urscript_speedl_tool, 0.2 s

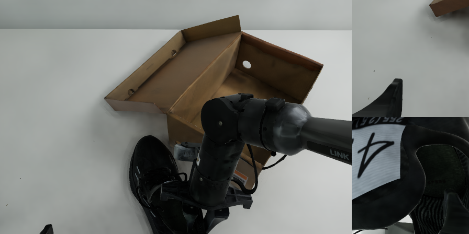R 49 512 161, -13 93 -35, 99 12 -4, 22. L -234 458 135, 18 41 90, 98 -5 -17, 100. Camera 581, 2 79 61, 100 -2 0

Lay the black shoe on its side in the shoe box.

speedl(in_tool([-0.006, -0.003, -0.014, 0.02, 0.04, 0.02]), a=5) # right
rq_move(255) # right
speedl(in_tool([0.000, 0.000, 0.000, 0.00, 0.00, 0.00]), a=5) # left
rq_move(0) # left
